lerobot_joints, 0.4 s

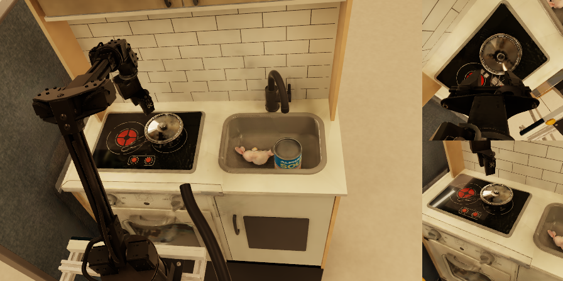R joints 11 27 -5 3 67 -127, 371 79 118, 0 -1 -100, -68 -73 0, 37. Camera -191 -258 715, 60 21 -77, 14 -98 -15
{"j1.pos": 11.5, "j2.pos": 27.5, "j3.pos": -4.6, "j4.pos": 3.4, "j5.pos": 67.2, "j6.pos": -126.8, "grip.pos": 74}

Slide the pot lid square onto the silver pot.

{"done": true}
